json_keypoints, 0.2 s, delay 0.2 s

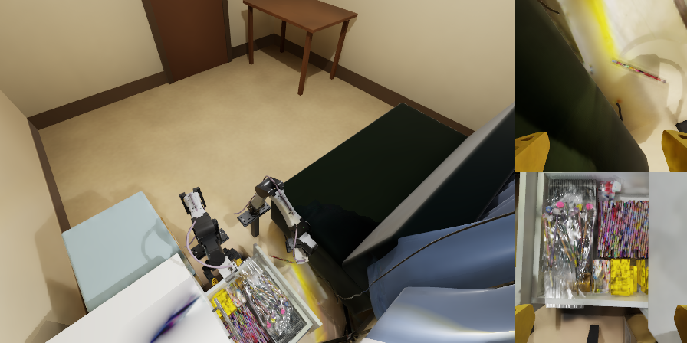R 281 -200 628, 48 1 -87, 2 -100 0, 94. L 344 196 359, 8 11 -99, -55 -83 -14, 76. Camera 586 -286 1636, -49 39 -78, 63 78 0
{"right": {"points": [223.3, -200.8, 732.6, 280.4, -142.5, 627.7, 282.4, -256.5, 627.4]}, "left": {"points": [334.1, 182.4, 478.2, 317.7, 156.0, 352.7, 370.3, 235.6, 366.0]}}

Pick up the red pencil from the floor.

{"left": {"points": [355.3, 173.7, 423.4, 326.6, 164.0, 299.3, 385.7, 227.9, 311.8]}}
